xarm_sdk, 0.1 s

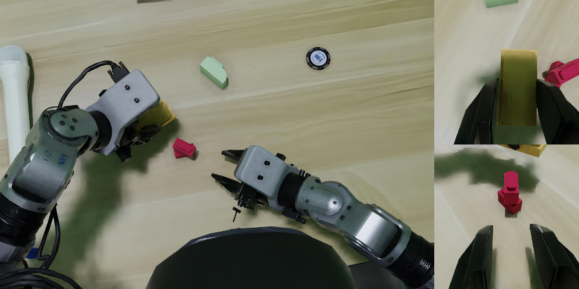R 219 3 48, 46 75 -47, 85 -53 -2, 30. L 295 104 66, 28 -54 -79, -87 -49 2, 31. Camera 112 24 707, 21 -2 -98, -10 -99 0
right.set_servo_cartesian([218.5, 2.8, 48.1, -177.7, -61.9, 56.2])
right.set_gripper_position(317)
left.set_servo_cartesian([294.8, 104.0, 66.3, 178.6, -37.5, -60.1])
left.set_gripper_position(322)

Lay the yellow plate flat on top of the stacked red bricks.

right.set_servo_cartesian([218.6, 3.1, 48.2, -177.6, -62.0, 56.1])
right.set_gripper_position(327)
left.set_servo_cartesian([293.6, 102.8, 69.4, 179.1, -37.8, -65.0])
left.set_gripper_position(0)
